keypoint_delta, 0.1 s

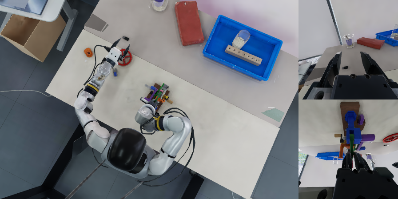R 28 1317 223, 32 79 53, -84 -1 54, 7. L -120 1287 502, 53 8 85, 83 19 -53, 47. Camera 1468, 0 98 17, 100 0 0

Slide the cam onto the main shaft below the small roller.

R500500500494500504505500496 L479510505473508526452516510
